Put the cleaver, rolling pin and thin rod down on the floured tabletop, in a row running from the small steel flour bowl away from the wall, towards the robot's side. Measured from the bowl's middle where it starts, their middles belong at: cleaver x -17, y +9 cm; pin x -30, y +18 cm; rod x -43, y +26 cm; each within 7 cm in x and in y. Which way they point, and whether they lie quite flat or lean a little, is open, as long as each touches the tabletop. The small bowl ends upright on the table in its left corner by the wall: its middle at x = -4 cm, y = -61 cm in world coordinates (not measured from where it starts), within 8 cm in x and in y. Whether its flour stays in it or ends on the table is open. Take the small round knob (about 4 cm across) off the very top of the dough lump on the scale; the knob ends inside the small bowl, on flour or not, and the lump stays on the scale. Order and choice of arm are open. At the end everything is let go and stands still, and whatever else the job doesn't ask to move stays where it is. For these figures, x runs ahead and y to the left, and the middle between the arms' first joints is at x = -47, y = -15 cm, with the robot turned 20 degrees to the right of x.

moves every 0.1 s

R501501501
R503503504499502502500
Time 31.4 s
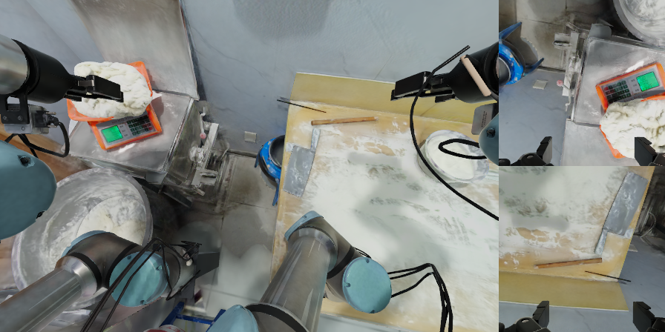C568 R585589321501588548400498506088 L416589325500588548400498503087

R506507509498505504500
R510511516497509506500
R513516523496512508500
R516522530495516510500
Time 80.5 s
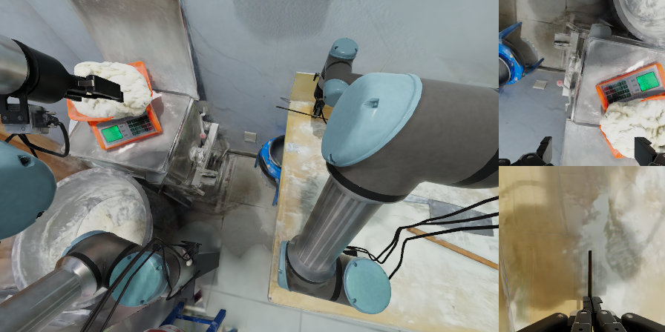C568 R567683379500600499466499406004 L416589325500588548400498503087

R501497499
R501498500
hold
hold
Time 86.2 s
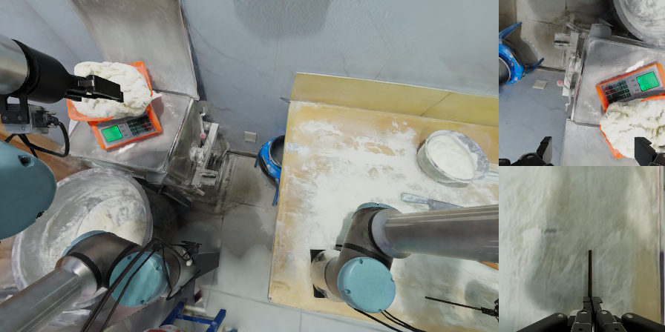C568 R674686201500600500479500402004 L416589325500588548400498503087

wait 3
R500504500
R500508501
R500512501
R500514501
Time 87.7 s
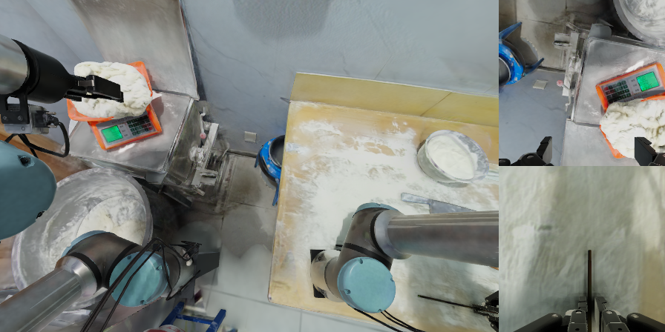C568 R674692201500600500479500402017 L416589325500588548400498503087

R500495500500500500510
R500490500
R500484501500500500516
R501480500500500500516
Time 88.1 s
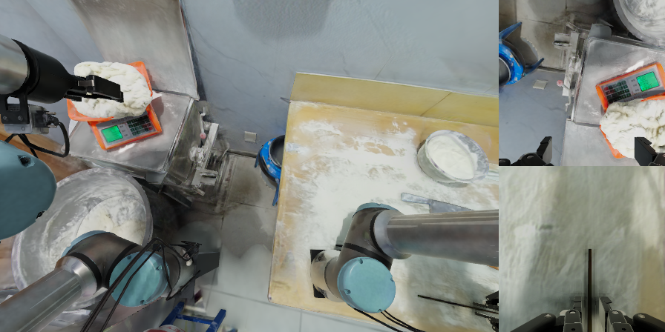C568 R674691201500600500479500402022 L416589325500588548400498503087

R501478500500500500532
R501477500500500500532
R501477500500500500522
R501476500500500499516
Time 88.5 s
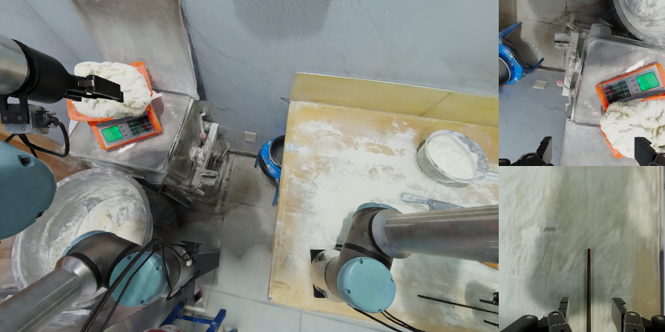C568 R674686201500600500479500402048 L416589325500588548400498503087

R501482500499500499506
R501487500
R501492500
R501495500
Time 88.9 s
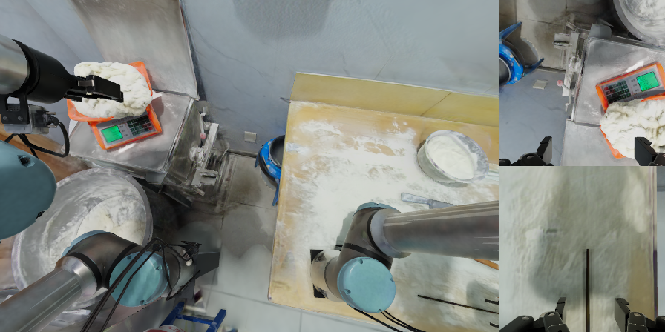C568 R674683201500600500479500402054 L416589325500588548400498503087

R501496500
R501497500
hold
hold
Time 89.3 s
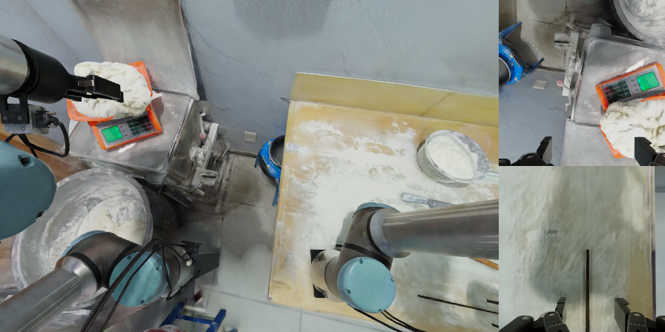C568 R674682201500600499479500402054 L416589325500588548400498503087

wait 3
R503501508502500499500
R511501528506500497500
R521500558513500493500
R531497593521500489500
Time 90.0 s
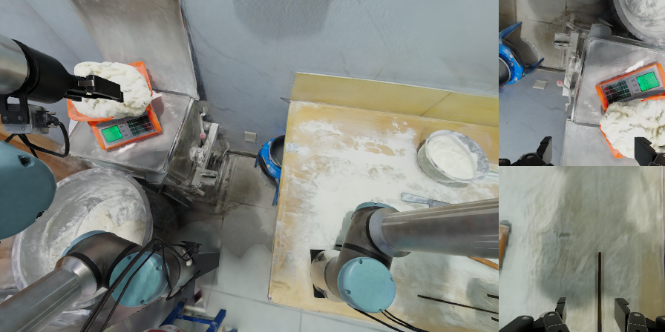C568 R677681207503600504479505402054 L416589325500588548400498503087

R536491628528500487500
R528492609524500490500
R524484628529500490500
R516476643534499492500
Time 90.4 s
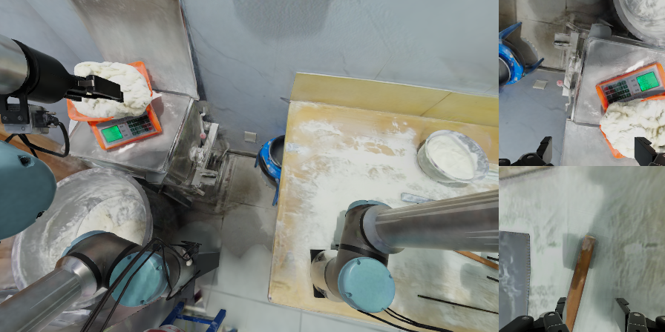C568 R685679235513596525480528406054 L416589325500588548400498503087

R510479616528499494500
R503470629532498495500
R494464632533498498500
R492470604526498499500
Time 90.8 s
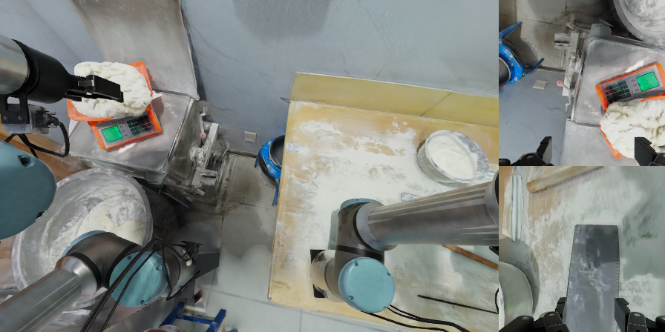C568 R688673262518587546483549415054 L416589325500588548400498503087

R486466604527497501500
R483468591524497502500
R483472574520497502500
R487480552514498502500
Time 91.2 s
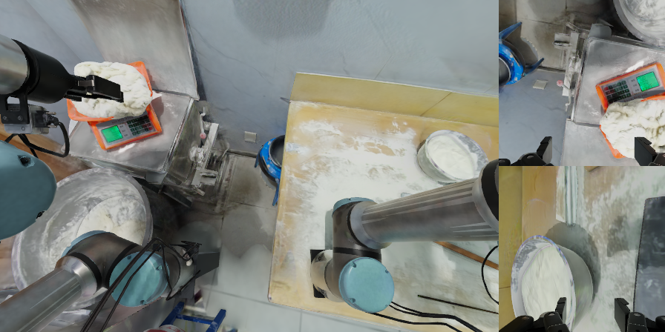C568 R685664288516574566485568428054 L416589325500588548400498503087

R491488532509498501500
R495494517505499501500
R497498508
R498500504
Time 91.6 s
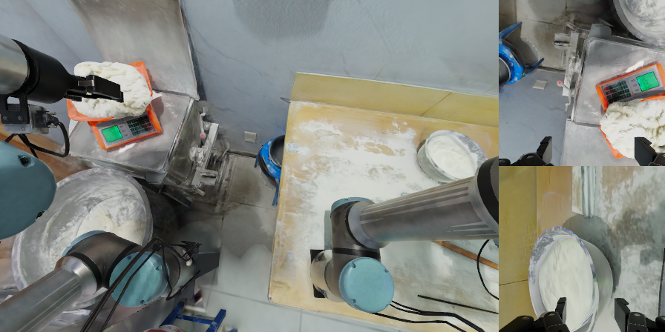C568 R683662294515570570485572432054 L416589325500588548400498503087

R499500502
hold
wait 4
R500505501
R500510503
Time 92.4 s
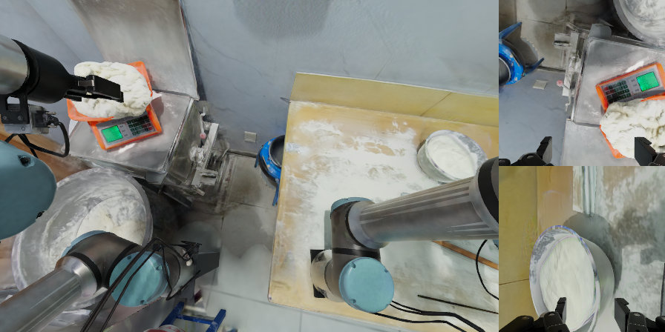C568 R683662294514569571485572432054 L416589325500588548400498503087

R500515506500500499492
R500518507500500499492
R499519509500500500488
R499520509500500500488
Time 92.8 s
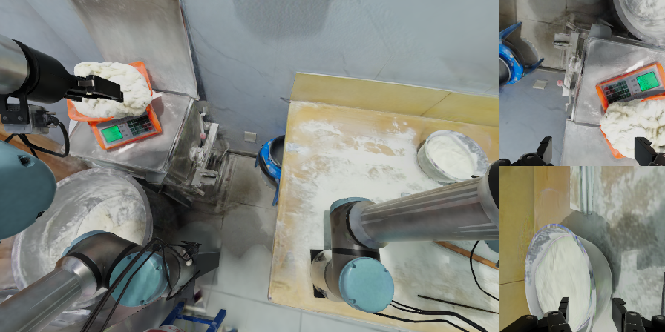C568 R683666296515569571485572432047 L416589325500588548400498503087

R500520510500500500489
R500520511500500500492
R501519512500500500494
R502518513500500500495
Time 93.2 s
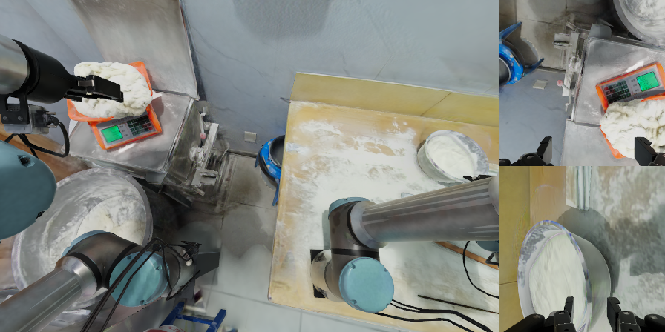C568 R683671298515569571485572432039 L416589325500588548400498503087

R502517514
R503516515
R503514514
R503511512
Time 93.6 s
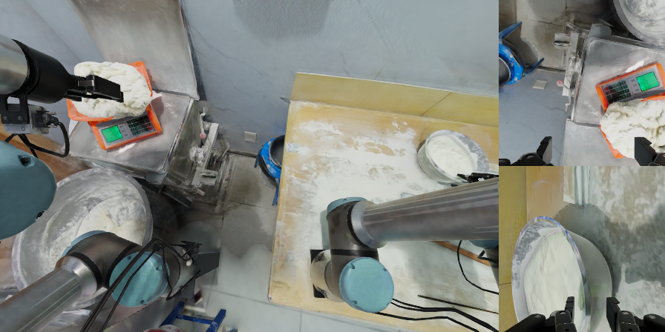C568 R683675302514569571485572432038 L416589325500588548400498503087

R503508509
R502506507
R502504504499500499463
R501502502499500499463
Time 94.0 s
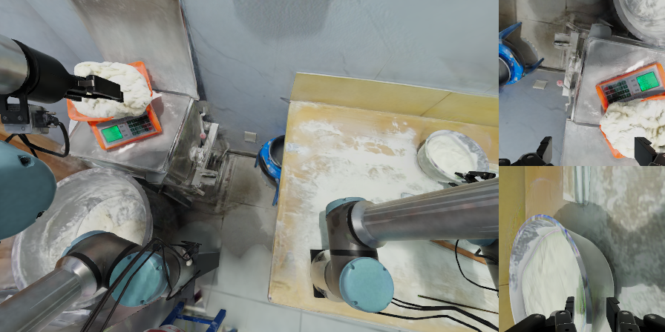C568 R684677304515569571485572432038 L416589325500588548400498503087

R501501501499500500463
hold
R500500500500500500474
R500500501500500500483
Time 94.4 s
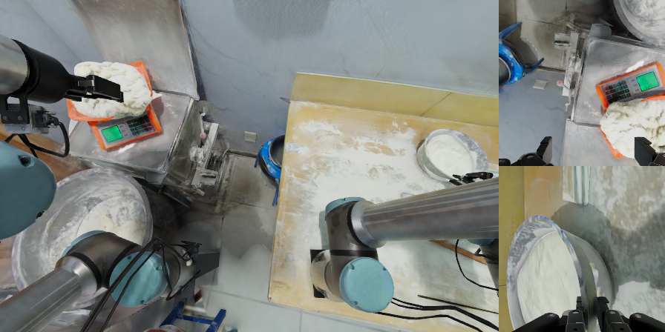C568 R684677304515570570485572432017 L416589325500588548400498503087

R500500500500500500483
R500500500500500500483
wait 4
R500494500
R500489500
R500483500
R501478500
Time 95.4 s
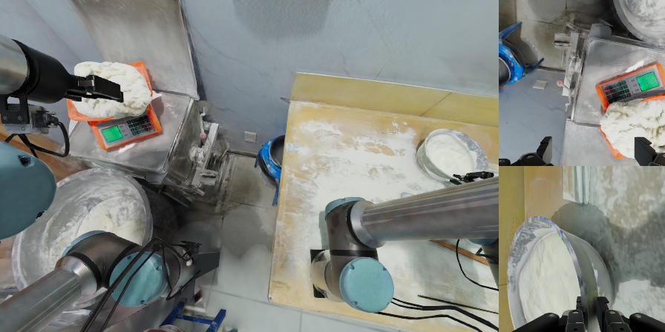C568 R683676304514570570485571432017 L416589325500588548400498503087

R502475501
R502474501
R502474501
R502474500
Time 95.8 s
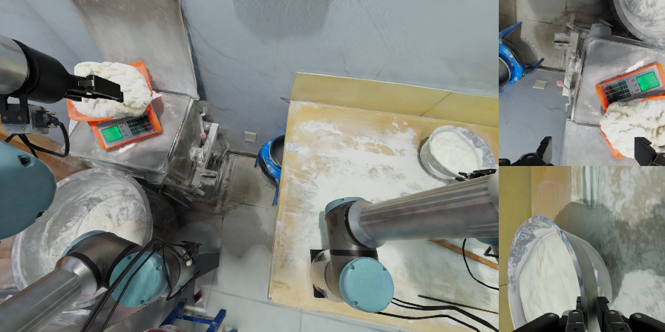C568 R683670304514570570485571432017 L416589325500588548400498503087

R501480500
R501485500
R501490500
R502493500
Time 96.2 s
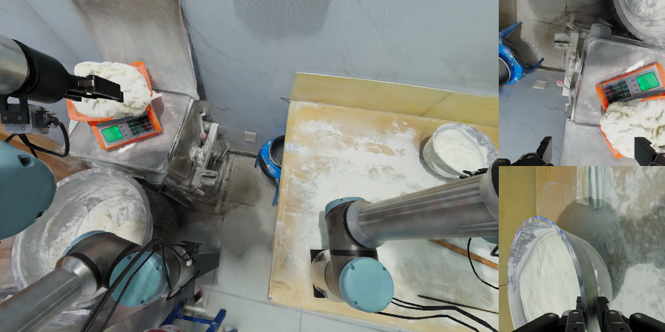C568 R683667304514570570485571432017 L416589325500588548400498503087

R502495500
R502496500
R501497500
R501498500
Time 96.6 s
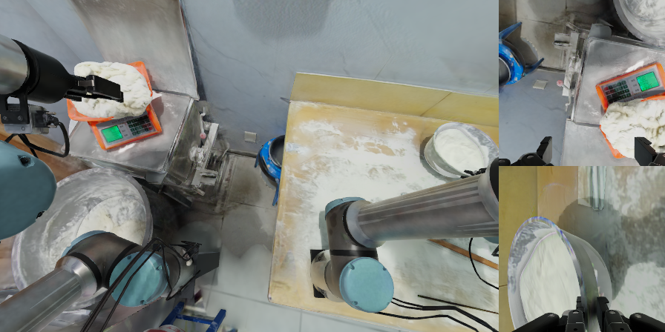C568 R684666304515570570485571432017 L416589325500588548400498503087

hold
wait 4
R491501509500498500490
R465501532500491500490
R425501563500481500490
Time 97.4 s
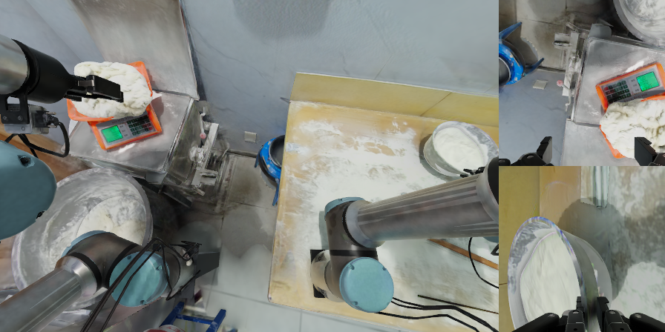C568 R681666307513570570487572431017 L416589325500588548400498503087

R376501591500469500490
R389501579500473500490
R414501557500479500490
R388502560500474500490
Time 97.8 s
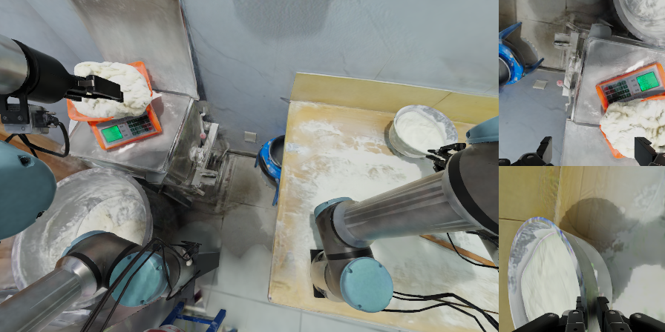C568 R659666324499570572501572430017 L416589325500588548400498503087

R352502563500467501490
R369502553500471501490
R398502537500478501490
R381503531500475500490
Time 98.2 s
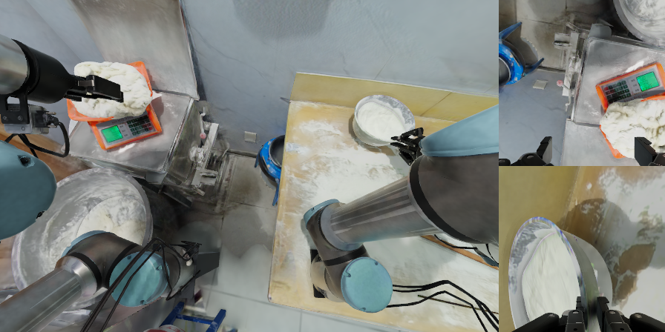C568 R631666338483570570516572432017 L416589325500588548400498503087

R364504525500471500490
R383504519500475500490
R381504513500474500490
R405503506500479500490
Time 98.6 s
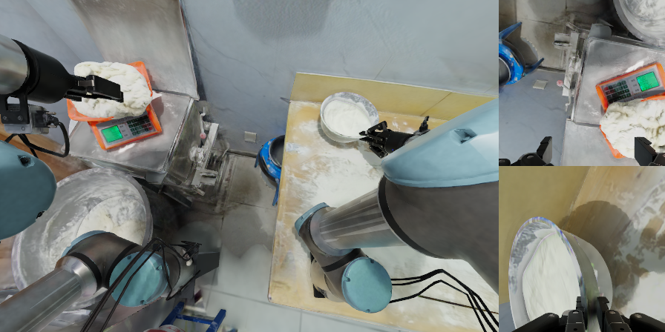C568 R600667345468569564532572438017 L416589325500588548400498503087

R431503502499485501490
R456502500499491501490
R475502499499495501490
R487501499
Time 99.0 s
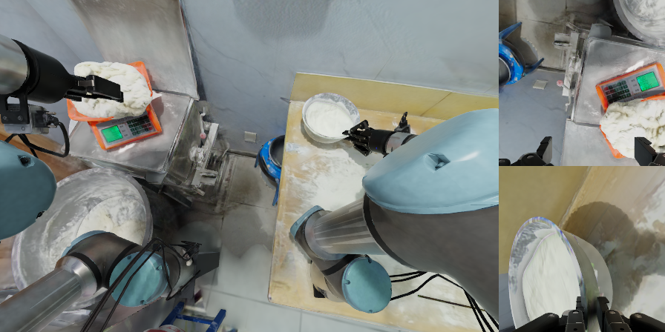C568 R587667346461570561537572441017 L416589325500588548400498503087

R493501499
R496501499
R497501499
hold
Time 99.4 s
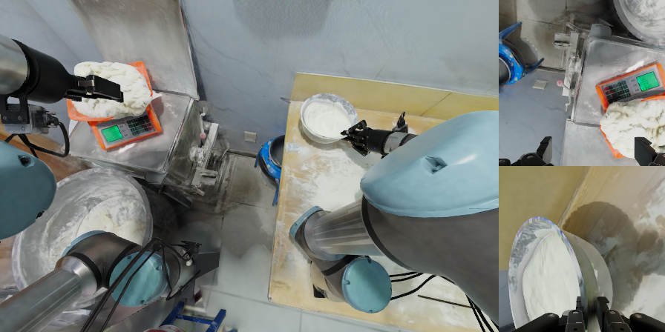C568 R586667346461570560537572441017 L416589325500588548400498503087

hold
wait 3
R501505500
R501510500
R501516500
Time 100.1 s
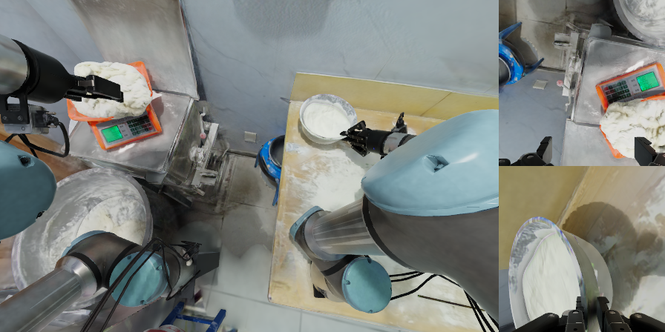C568 R585668346461570560538572441017 L416589325500588548400498503087

R501519500
R501521500
R501522500
R501519500
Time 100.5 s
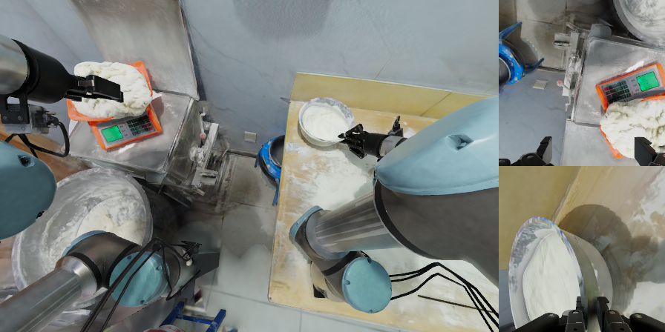C568 R585673346461570560538572441017 L416589325500588548400498503087

R501517500
R501513500
R501510500
R501506500500500500517
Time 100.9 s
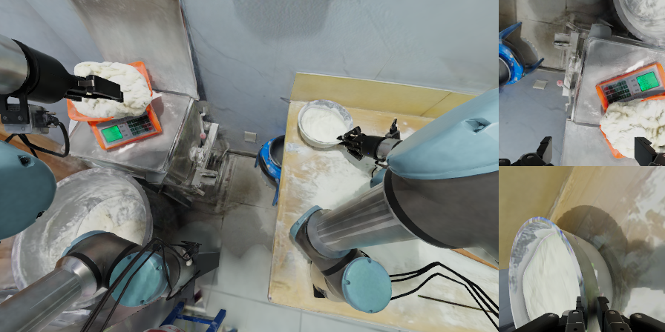C568 R585676345461570560538572441017 L416589325500588548400498503087

R501504500500500500517
R500502500500500500517
R500501500500500500517
R500501500500500500514
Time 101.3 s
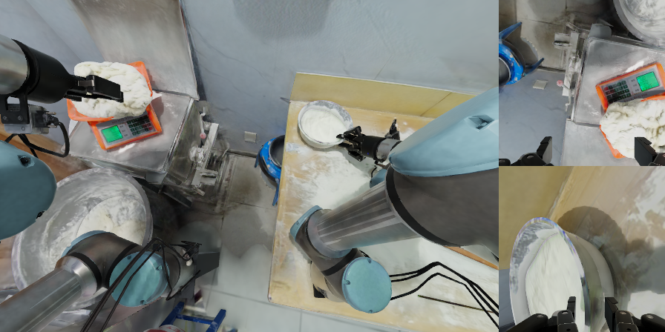C568 R586676346461570560538572442034 L416589325500588548400498503087

hold
R502498497
R504494494
R506491491
R507488490
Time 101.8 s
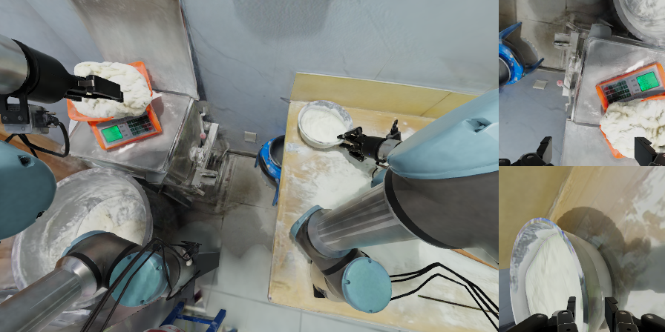C568 R586676344460570560538572441034 L416589325500588548400498503087

R508486489500500500505
R507485489500500500505
R507484490500500500520
R507483490500500500520
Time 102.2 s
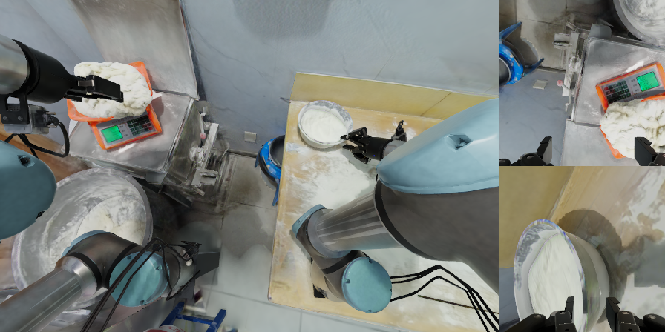C568 R588673342460570560538572441038 L416589325500588548400498503087

R507482492501500500517
R506481492501500500515
R505485495501500499505
R503489497
